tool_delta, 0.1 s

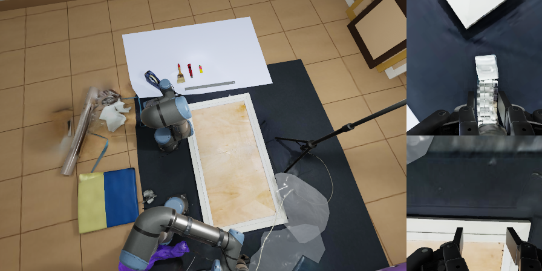R 179 1236 -362, -3 100 8, -97 -1 -25, 50. L -260 1421 691, 0 100 -1, -39 -1 -92, 29. Camera 1435, 0 96 28, 100 0 0

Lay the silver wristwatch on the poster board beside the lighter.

R500500500500500500499 L501499472500500500471
